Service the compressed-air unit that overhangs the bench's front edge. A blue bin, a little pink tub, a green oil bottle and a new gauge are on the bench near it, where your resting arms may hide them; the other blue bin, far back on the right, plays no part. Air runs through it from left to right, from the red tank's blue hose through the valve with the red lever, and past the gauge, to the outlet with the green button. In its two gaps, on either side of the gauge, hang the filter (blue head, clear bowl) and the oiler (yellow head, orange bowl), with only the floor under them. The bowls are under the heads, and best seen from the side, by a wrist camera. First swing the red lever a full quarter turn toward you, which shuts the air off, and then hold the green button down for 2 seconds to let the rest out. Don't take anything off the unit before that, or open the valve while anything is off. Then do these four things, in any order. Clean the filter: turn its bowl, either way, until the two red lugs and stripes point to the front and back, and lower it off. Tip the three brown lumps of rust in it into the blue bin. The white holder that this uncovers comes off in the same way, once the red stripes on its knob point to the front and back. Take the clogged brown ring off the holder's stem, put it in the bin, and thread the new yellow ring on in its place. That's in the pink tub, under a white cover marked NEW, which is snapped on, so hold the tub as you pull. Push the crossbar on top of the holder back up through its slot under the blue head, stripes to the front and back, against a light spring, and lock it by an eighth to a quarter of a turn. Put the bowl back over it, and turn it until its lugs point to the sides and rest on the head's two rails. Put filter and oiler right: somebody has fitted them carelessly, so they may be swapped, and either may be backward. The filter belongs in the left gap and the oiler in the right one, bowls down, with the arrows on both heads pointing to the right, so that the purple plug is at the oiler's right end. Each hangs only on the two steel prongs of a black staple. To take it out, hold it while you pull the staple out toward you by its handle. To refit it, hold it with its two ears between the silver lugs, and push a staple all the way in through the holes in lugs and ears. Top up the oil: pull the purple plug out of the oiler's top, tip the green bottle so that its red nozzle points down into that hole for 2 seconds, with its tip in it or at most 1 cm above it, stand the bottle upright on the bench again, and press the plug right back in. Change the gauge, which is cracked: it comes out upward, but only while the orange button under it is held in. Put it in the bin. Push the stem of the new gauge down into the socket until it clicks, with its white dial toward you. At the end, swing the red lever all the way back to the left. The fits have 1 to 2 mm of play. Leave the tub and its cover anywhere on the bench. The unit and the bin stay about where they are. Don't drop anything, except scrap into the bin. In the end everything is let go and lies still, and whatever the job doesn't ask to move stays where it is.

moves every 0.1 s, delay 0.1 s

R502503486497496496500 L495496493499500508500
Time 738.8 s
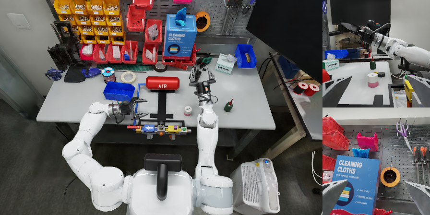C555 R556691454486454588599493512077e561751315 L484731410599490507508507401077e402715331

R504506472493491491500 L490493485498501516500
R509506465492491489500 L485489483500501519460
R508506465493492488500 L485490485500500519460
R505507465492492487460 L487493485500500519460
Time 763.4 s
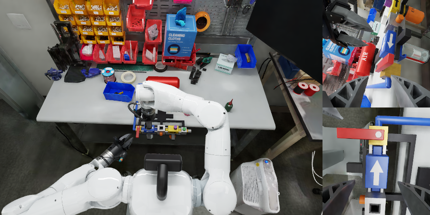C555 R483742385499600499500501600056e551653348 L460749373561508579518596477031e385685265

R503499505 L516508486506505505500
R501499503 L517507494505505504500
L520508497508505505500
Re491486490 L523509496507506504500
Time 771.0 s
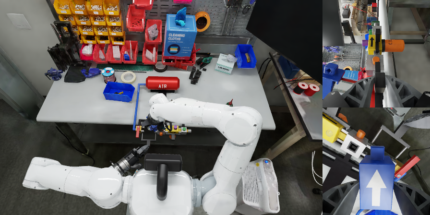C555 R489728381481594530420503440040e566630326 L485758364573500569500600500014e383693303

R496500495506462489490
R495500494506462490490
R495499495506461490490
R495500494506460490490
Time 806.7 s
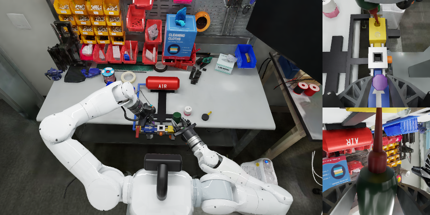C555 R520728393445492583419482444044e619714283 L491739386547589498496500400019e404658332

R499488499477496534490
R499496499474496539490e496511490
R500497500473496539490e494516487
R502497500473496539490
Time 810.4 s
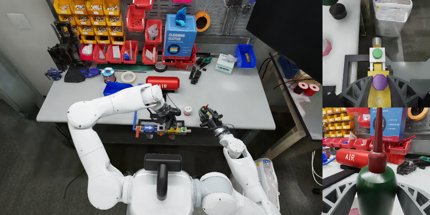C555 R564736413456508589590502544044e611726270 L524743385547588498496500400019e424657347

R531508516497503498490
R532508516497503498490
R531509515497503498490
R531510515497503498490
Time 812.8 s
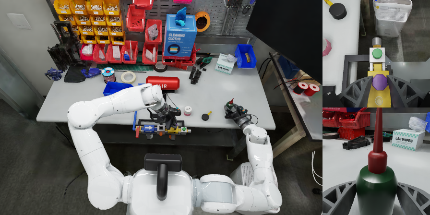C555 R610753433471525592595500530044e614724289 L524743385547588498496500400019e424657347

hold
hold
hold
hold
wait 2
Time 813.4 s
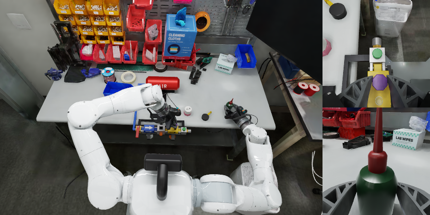C555 R610753433470526592595500531044e614724290 L524743385547588498496500400019e424658347

hold
R500503500 L499502501
R500506500 L499504501499500501490
R500507500 L499507501
R500506500 L499510500
R500503500 L499511499
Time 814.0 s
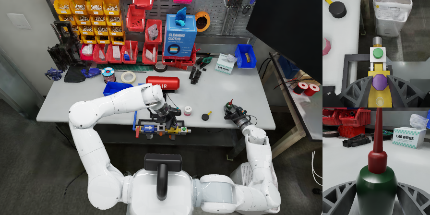C555 R610755433470526592595500531044e613725290 L524744386546589498496499400019e425658348

L499511499
R500502499499500500534 L499511499
R500502499499500500534 L500512499
R500501499499500500528 L500507500
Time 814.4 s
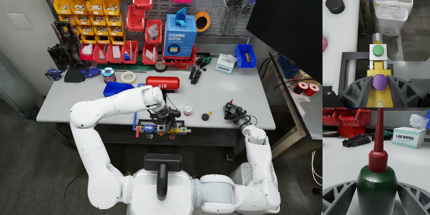C555 R610756433470526592595500531058e613725290 L524748386546589497496499400019e425660349

R500500500500500500509 L499503500
R503497490
R506495482
R509494481
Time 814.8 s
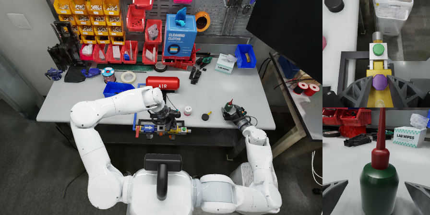C555 R610755431470526592595500531075e614724288 L524749386546589498496499400019e425660349

R505497489
R504497491
R504496491
R505495491
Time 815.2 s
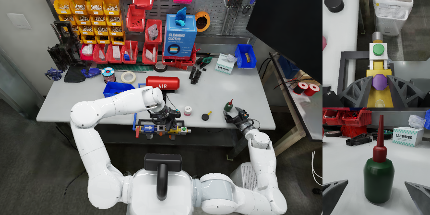C555 R612754426470526592595500531075e616721283 L524749386546589497496499400019e425660349

R504496493
R504496494
R504496494
R503496493
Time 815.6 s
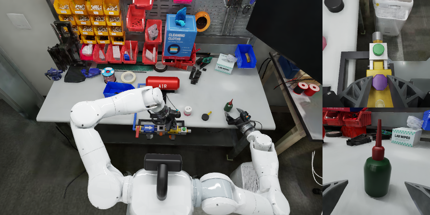C555 R613753423470526592595500531075e616719280 L524749386546589497496499400019e425660349

R502497494
R501498497
R501498499
R500497500
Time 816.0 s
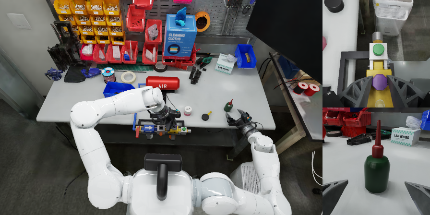C555 R614753421470526592595500531075e617718278 L524749386546589497496499400019e425660349

R500497500
R500497501
R500497501
R500498501
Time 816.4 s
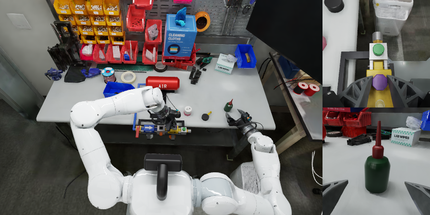C555 R614753421470526592595500531075e617718278 L524749386546589497496499400019e425660349

hold
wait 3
R491499489499499500500 L499501499500500500526
R482499478 L499501499500500500526
R474502476498498498500 L500501500500500501519
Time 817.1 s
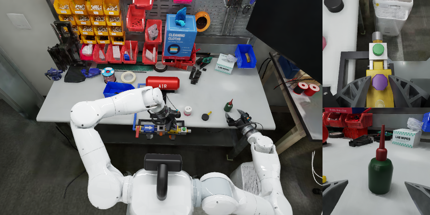C555 R611751418470526592595500531075e617718276 L523749385546589497496499400032e425660349

R470504479498497498500
R469502487498495499489 L498485504500497500500
R470502493498494499489 L495470507499494500500
R479501497499495499494 L498470508499495499500
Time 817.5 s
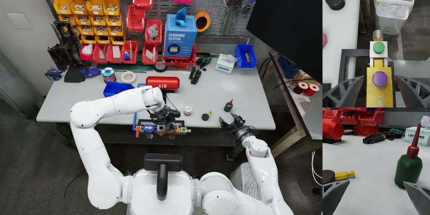C555 R599752412465529589593499536069e616716270 L522747386545589498499498400043e425659349

R475503500498494499500 L508481517500490500522
R468503502498491499500 L516489524499485501522
R463500504498488498500 L521495527499484501511
R464501505498488498500e508486524 L519501528499483501500e528493508
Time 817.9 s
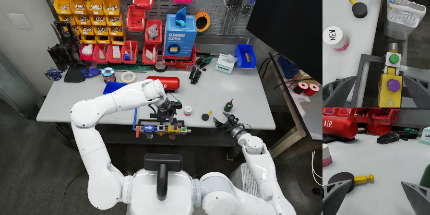C555 R588752413456531584589499546066e618714273 L525739394544590505517497401064e428657349

R466501506497487498500e506488527 L519504527500483502500e531491506
R465502504497486497500 L517503529501484503500
R466500503497485496500 L520504527501485502500
R465499501496484496500 L520507526501484502500e537495505
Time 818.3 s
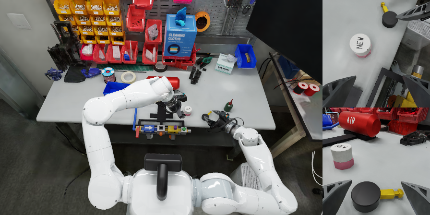C555 R573753414442537573578498563066e620712283 L532740407539590516542498409064e439656351

R481498503498492498500 L515505512500491501500e529489499
R483498503499494499500 L512501512501493502500
R480504499497492498500 L513499517501490500500
R478503499497491498500 L513502516501491500500
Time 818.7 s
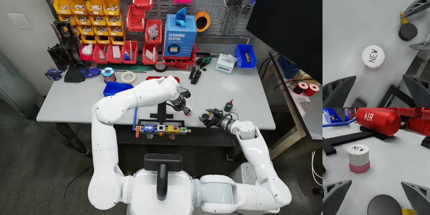C555 R564753414433542562568499574066e619715290 L538742415535591523557499418064e449654352

R488501501499495499500 L509503507500496500500e519494498
R490501501499497500500 L505502501e514490495
R490504500499497499500 L502498500
R489504500499497499500 L502497500
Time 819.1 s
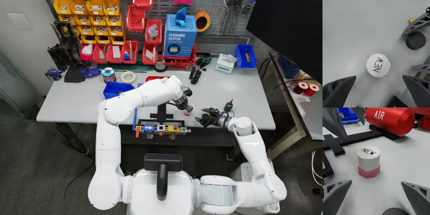C555 R558753415430544556562499579066e617717295 L540743418534591525561499421064e455653352

R491504500498497499500
R492503500498498499500 Le507492495
R492502501499498499500 Le509490494
R492503500 L501498500
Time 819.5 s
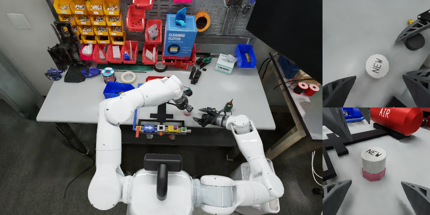C555 R555754415428546552559500581066e616718298 L540743418534591525561499421064e456652351

R492504500499498500500
R496504500e496506504
R499502500
hold
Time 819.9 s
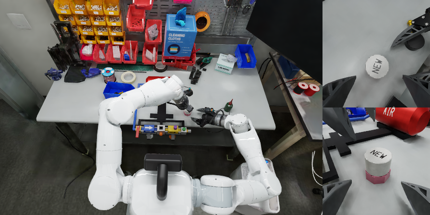C555 R552755415427547550557500582066e615720299 L541743418534591526561499421064e457651350

hold
hold
hold
hold
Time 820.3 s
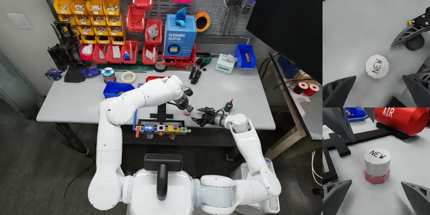C555 R553755415427547551557500582066e614720300 L541743418534591525561499421064e458650350

hold
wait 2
R492503506498497496500 L503509504
R485507512496495493500 L506517507501499501500
R486500511498496496500 L504516503
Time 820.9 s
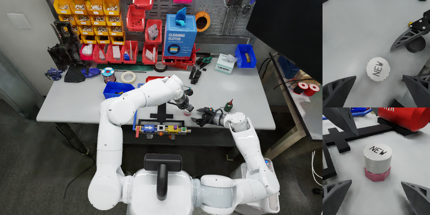C555 R551757416428551547555501583066e613721302 L542744419534590526562500421064e459651351

R489501509 L505515501
R490506507 L504514504
R488508505 L503515502e511505501
R494504504 L502510500e510500499
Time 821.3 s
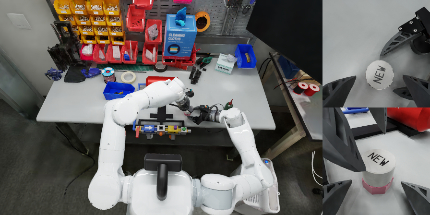C555 R546759419428553545553500585066e610722308 L543750421533590527562500422064e462655352

R495503504 L502507501
R495504504 L504505502
R494505503 L503508501
R495504504 L502509501
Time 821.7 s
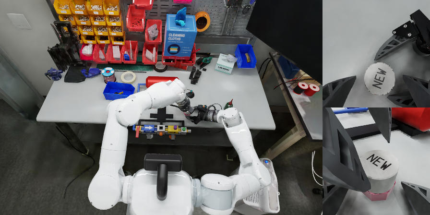C555 R544760421428553545553500585066e609723310 L545752421533590527562500422064e465656352

R495504504 L502509501
R495503504 L502508501
R497502502500500500460 L501506500499501500460
R498501501501500500460 L500504500500501500460
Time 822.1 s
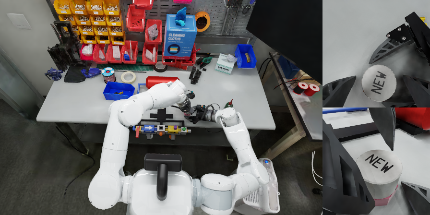C555 R542762422428553545553501585059e608724311 L546754422533590526562500421057e466657353

R500500501501500500460 L499502500500500500460e505497498
R499500500500500500460 L498502499500500500460e505496497
R499500500500500500460 L498502499500500501460
R499500500500500500460 L498503499500500501460
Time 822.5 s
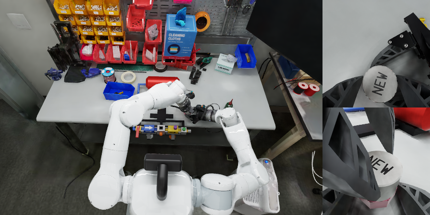C555 R542762422428553545553500585047e608725311 L546755422534590527562500421045e467657352

L499502499
L499502499
L499502499
L499502499
L499502499
L499502499
L499502499
L499502499
L499502499
L499495499
L499488499
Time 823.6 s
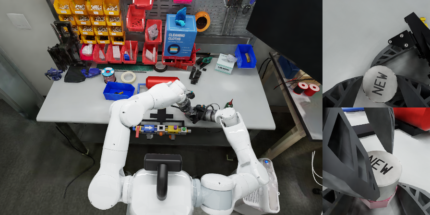C555 R542762422428553545553500585047e608724311 L545755422534590527562500421045e467656352

L496474500
R503501501 L494463502
R503500502 L494468504
R503500501500500499524 L485480506
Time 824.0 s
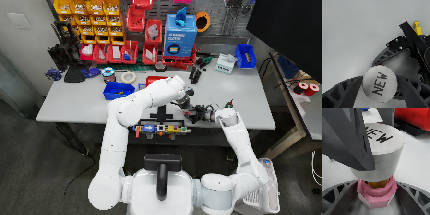C555 R541762422428553545553500585047e607725311 L543746422533591526561500421045e465652350

R502500501500500499524 L475488506
R501500500500500500520 L469494511e487491496
L469497514e490494497
R508492494500500501500 L472507513
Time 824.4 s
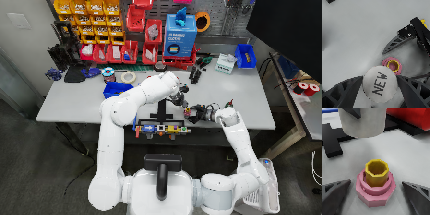C555 R542762422428553545553500585069e608724311 L534743425533591526561500421045e460649349

R517484489501501502500 L477514513
R517480491504503505481 L485522511
R509482493506504507481 L493522511
R504488495504504506489 L498518508
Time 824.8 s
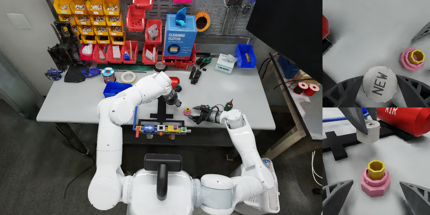C555 R547756419427548549555500583057e611722306 L526749430533590527562501421045e457652351

R503491496504504506500 L500515505
R502491498504503506500 L501513503
R501493498503503504500 L501511502
R501493499503503503500 L501509502
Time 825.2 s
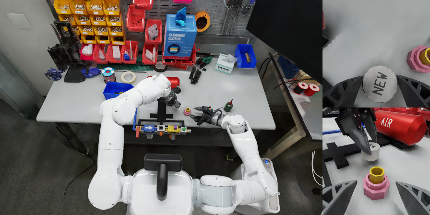C555 R548752418426539555560500580051e613723299 L526755432533590526562500421045e458656353

R500493498502502503500 L501507503
R501496499e498506496 L500504502
R500497500e497505498 L500504502
R499498500 L500505502
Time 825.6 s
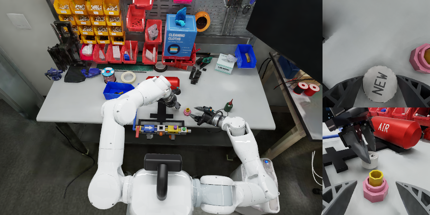C555 R549750418426535558562500579051e613724297 L526758432533591526562500421045e459658354

L500507501
L500504501
L499502500
L499502500
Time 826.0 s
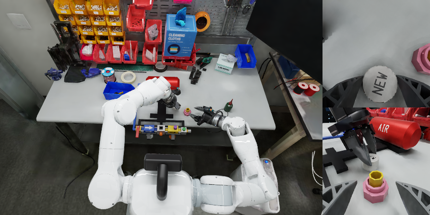C555 R549750418426535558562500579051e612725297 L526760433534590527562500421045e459659354

L499502500
L499502500
L499502499
L499502499
L499502499
L499502499
L499502499
L499502499
L499502499
L499502499
L499502499
R493505505501497501493 L499502499499500501526
R486510510501494501493 L499502499499500501526
R483513513500493501500 L500501499500500500521
R484511514500493500500 L502497501
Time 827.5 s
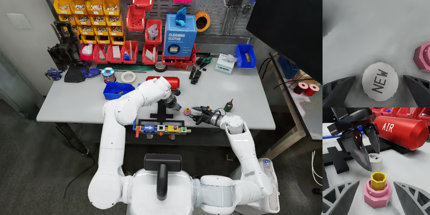C555 R545753420423534553557500582045e610727301 L525761432533591526562500421068e459659354

R491506509500496500460 L498489499
R498500504500499500460 L496484498
R501500501500500500470 L496483498
R501501500500500500478 L497486497
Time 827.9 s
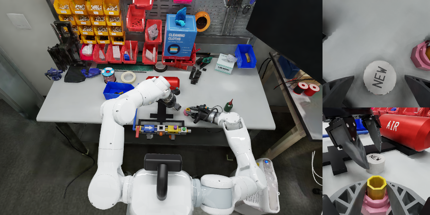C555 R541755422420534550553500585023e606729307 L524758432533591526562501421070e458657354

R501501500500500500478 L498489497
R500501500500500500478 L498491498
L499491498
L499491498
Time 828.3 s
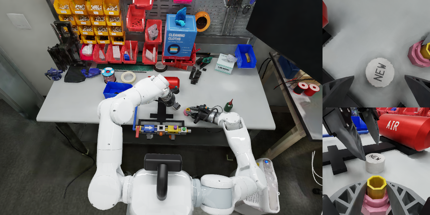C555 R542755422420534550553500585023e606728308 L523754431533591526562501421070e456654352

L499491498
L499493498
L501496499
L501498499
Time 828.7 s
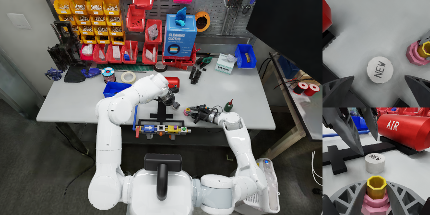C555 R541755422420534549553500585023e606728308 L522752430533591527562501421070e455652351

L501499499
L502499499
L502498500
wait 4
R500485498 L489498492503500497500
R499470496 L477495484506501494500
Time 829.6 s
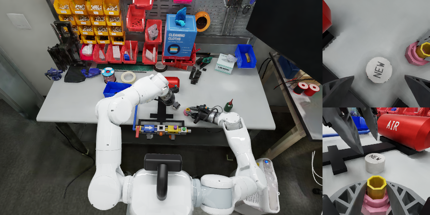C555 R542754422420534549553501585023e607728307 L522751430534590527561501421070e453651350

R497469484502500501490 L467493480506500493500
R495478472502501502490 L465492482507499493500
R496493478 L478495489504499496500
R494495477e505501479 L479495489503499495500
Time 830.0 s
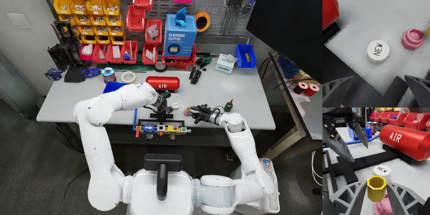C555 R540745416420533551554500584023e611725300 L512749423543584534560502420070e437645344

R494490471501500501490e508498472 L476492485506499493500
R493488465502500502490 L467493480506498492500
R494490464502500502490 L470490480507499491500
R493492463502500502490 L471490480507498491500
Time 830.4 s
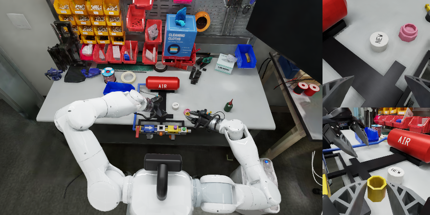C555 R538742404420530552554500584023e614723289 L503747416551576541560502420070e423643336

R493494462502501502490 L472490479507498491500
R493496462501501502490 L473489478507498491500e453516463
R493498462501500503490 L474489478507498491500e454520460
R492501463502500504490 L477489477507498490500
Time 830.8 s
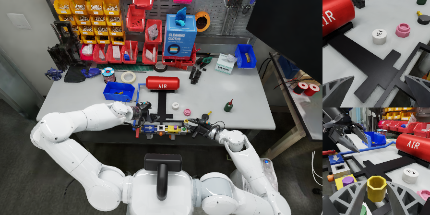C555 R535739390420526554555500583023e616719275 L492743407558565548561503421070e405647323

R492505463502501504490 L477490476506498490500
R492510465502501504490 L479490476506498490500
R492514467502500505490 L481489476507497491500
R491520471502500505490 L483490475508498491500
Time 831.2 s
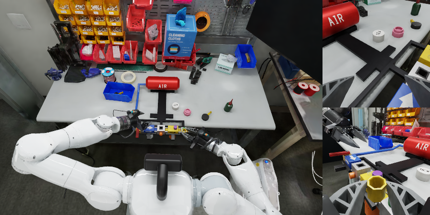C555 R531742376419520555556499583023e611721260 L481742397564554554564502423070e392654307

R490525475502500505490e490500480 L484489475508498492500
R489529478502500505490e493501487 L483495475507498493500
R490533482501500504490 L482500473506499495500
R489533486501501504490 L482508471505498496500
